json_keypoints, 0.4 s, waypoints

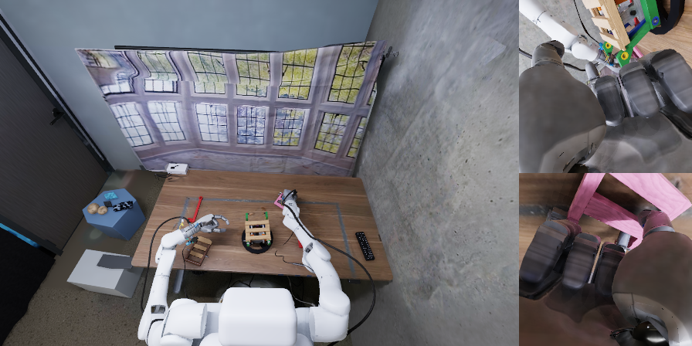R 765 -145 19, 15 21 -97, -83 56 0, 18, tips -50 -155 230, -48 -181 231, -23 -147 130, -4 -151 127, 16 -156 123. L 448 178 222, -30 -91 -27, 92 -21 -32, 37, tips -70 143 224, -69 189 224, -30 149 127, -9 149 125, 11 154 120. Camera -87 5 1293, 65 0 -76, 2 -100 1
{"right": {"points": [747.0, -170.4, 134.6, 780.5, -155.4, 18.8, 749.1, -134.3, 18.6], "thumb": [-50.0, -154.6, 230.3], "index": [-48.3, -180.6, 230.6], "middle": [-22.7, -147.1, 130.1], "ring": [-4.3, -151.2, 127.4], "little": [15.7, -155.9, 123.4]}, "left": {"points": [484.2, 287.4, 254.3, 474.6, 171.8, 212.5, 421.9, 183.5, 231.0], "thumb": [-70.4, 142.8, 223.8], "index": [-69.3, 188.9, 223.9], "middle": [-30.1, 148.9, 127.2], "ring": [-9.2, 149.2, 124.9], "little": [10.5, 154.3, 120.2]}}

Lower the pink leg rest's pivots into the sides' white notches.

{"right": {"points": [745.8, -171.9, 175.2, 771.7, -152.1, 59.3, 755.1, -140.9, 59.2], "thumb": [-50.1, -154.4, 230.4], "index": [-48.2, -180.4, 230.5], "ring": [-4.2, -151.2, 127.5]}, "left": {"points": [484.4, 287.5, 254.5, 476.0, 171.6, 212.3, 420.8, 183.9, 231.7], "thumb": [-70.5, 143.1, 223.8], "index": [-69.1, 188.1, 223.8]}}
